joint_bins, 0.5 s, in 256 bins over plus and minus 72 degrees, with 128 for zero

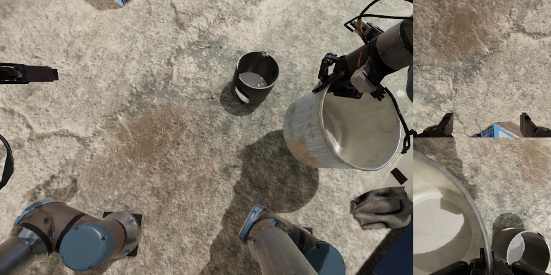R joints 64 -100 104 -87 -72 10, 442 -281 305, 4 31 -95, 60 75 28, 4. L joints 73 -127 111 -103 -82 -16, 369 364 436, 51 -2 -86, -2 100 -3, 87. Camera 149 -18 830, 26 4 -96, 7 -100 -2

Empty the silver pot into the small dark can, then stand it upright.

135 135 148 100 115 136 1 128 128 128 128 128 128 253
